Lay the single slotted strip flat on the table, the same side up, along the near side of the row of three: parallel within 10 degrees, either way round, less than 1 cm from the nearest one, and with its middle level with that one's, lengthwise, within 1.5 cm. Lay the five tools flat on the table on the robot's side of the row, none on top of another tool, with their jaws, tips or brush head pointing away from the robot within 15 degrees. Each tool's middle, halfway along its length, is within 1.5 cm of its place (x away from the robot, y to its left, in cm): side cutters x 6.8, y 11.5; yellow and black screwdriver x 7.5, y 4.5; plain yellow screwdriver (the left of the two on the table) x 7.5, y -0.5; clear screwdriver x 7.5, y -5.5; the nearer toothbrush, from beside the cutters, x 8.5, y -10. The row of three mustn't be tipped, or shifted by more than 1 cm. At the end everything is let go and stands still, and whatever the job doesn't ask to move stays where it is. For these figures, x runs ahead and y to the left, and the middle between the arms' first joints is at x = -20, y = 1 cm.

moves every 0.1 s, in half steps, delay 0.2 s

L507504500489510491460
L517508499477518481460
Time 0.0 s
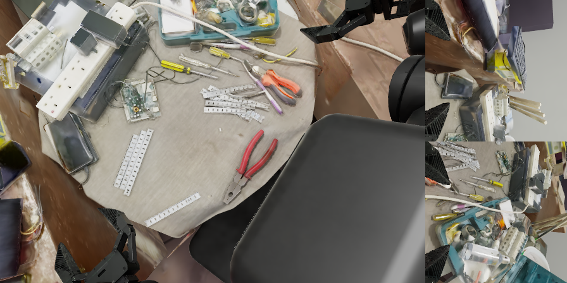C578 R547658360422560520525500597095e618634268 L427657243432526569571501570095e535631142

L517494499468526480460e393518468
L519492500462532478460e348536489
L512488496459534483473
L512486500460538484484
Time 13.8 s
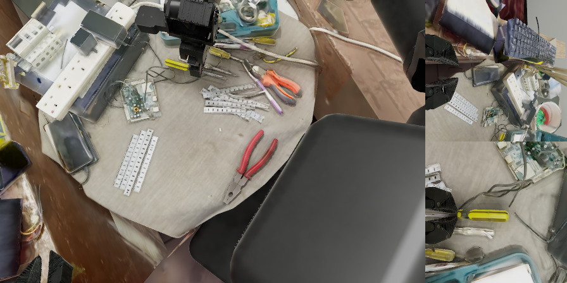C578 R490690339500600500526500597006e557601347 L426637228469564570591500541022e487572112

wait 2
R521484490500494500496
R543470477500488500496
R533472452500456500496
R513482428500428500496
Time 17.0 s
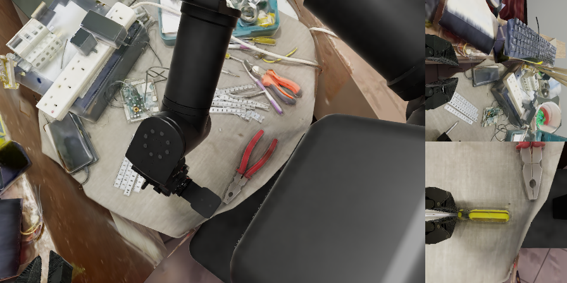C578 R475694265500600500441500419007e512578324 L426637228469564570591500541022e487572112

R500500500500500500506
hold
hold
hold
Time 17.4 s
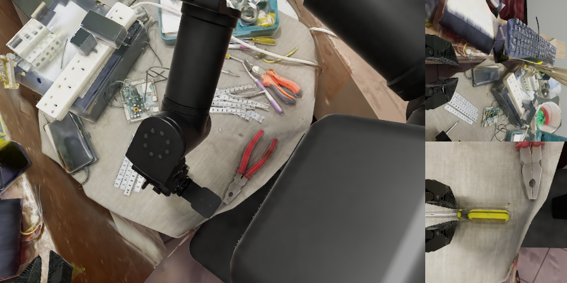C578 R475695265500600500441500419022e512578324 L426637228469564570591500541022e487572112

hold
R500474500
R500448500
R520428517500502500500e542480546
R546426536498506499500e564480567
R573458549496514500500
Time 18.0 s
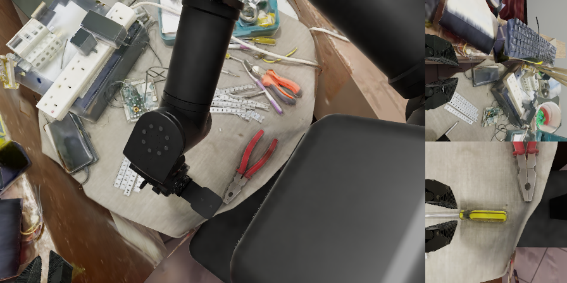C578 R477688265501600500441501419022e515575326 L426637228469564570591500541022e487572112

R587484560497516498500
R600498566496514495500
R596498568498514496500e613502565
R596496568498516496500e626506559
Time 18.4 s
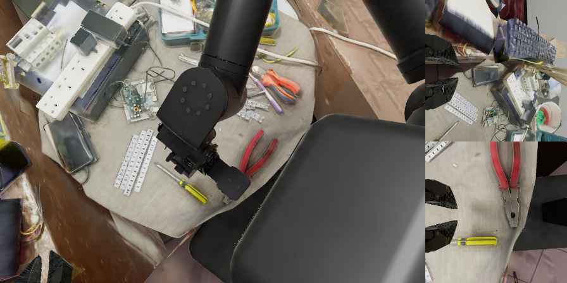C578 R492681275503600497435500424022e530572339 L426637228469564570591500541022e487572112

R601500564496518495500
R601500564496516495500
R599498565495516497500
R596496565495518497500e681514506
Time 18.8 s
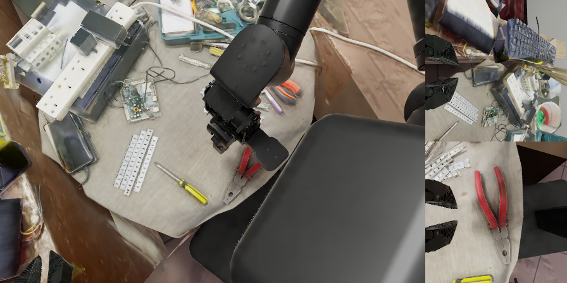C578 R512681288505600495428500431022e555573350 L426637228469564570591500541022e487572112

R596496565495520497500e696530482
R595498563495520497500
R591498562497520498500
R567500554497518501500
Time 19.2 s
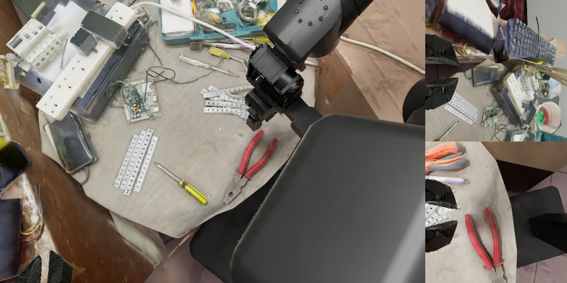C578 R533681301508599491422501438022e589576349 L426637228469564570591500541022e487572112

R550500541496516502500
R524498525499510502500
R502498511e513498491
R498498503e497490505
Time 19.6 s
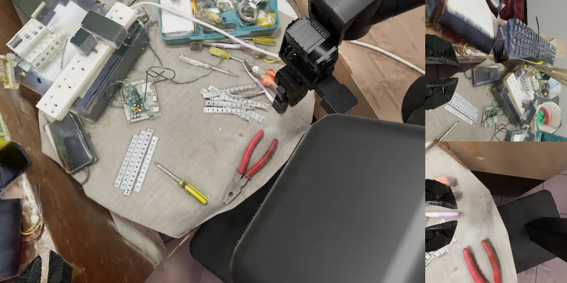C578 R547681310508599488416500445022e617584336 L426637228469564570591500541022e487572112

hold
hold
hold
hold
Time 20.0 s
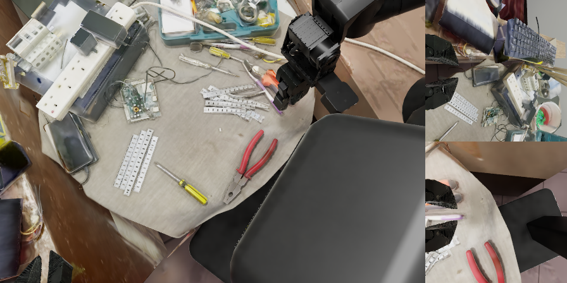C578 R547681311508599488416500446022e618584335 L426637228469564570591500541022e487572112

hold
R494520501
R490540501
R497554501
R500560500499496497500
R506550499
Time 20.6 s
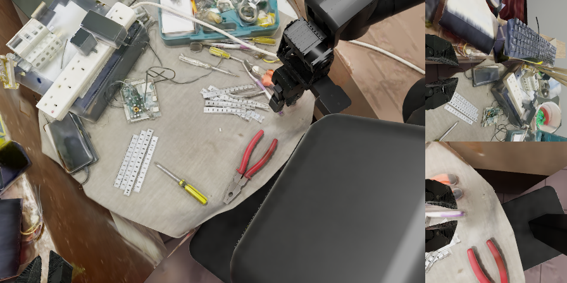C578 R545686311506599488415499447022e614583339 L426637228469564570591500541022e487572112

R510536499
R508520498
R506508499
hold
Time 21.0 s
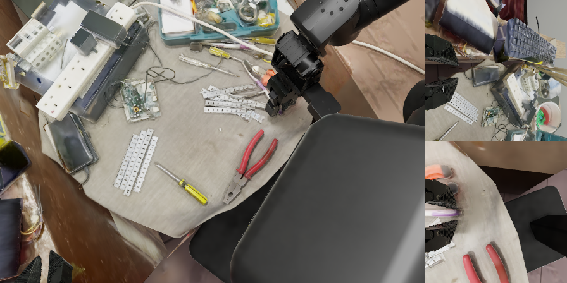C578 R545694311507599488416499445022e606581344 L426637228469564570591500541022e487572112

hold
hold
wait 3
R502500501500500500479
R502500501500500500479
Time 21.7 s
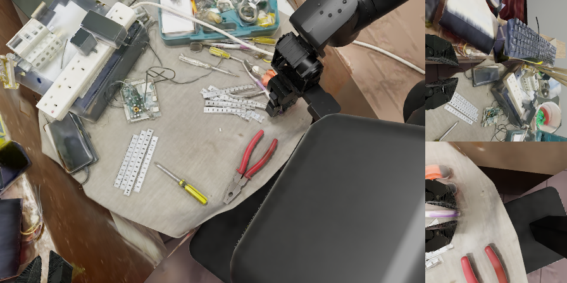C578 R545695311507599488416500445022e605581344 L426637228469564570591500541022e487572112

R500500500500500500486
R500500500500502500493
R500500500500502500493
R500502500500500500493
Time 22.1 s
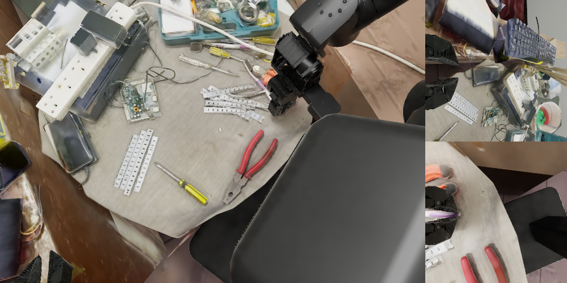C578 R545695311508599488416500445008e605581344 L426637228469564570591500541022e487572112

R502480501
R502456501
R493466500
R489486502
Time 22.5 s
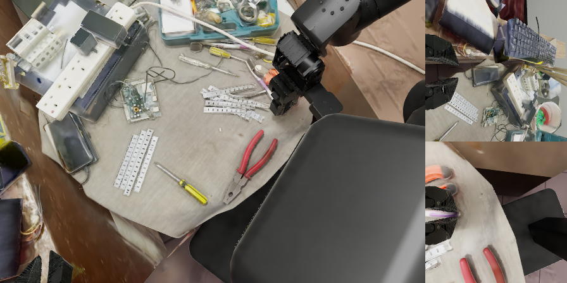C578 R546692311509599488417501445008e607581343 L426637228469564570591500541022e487572112

R494496501
R494496501
R494496501
R494496501
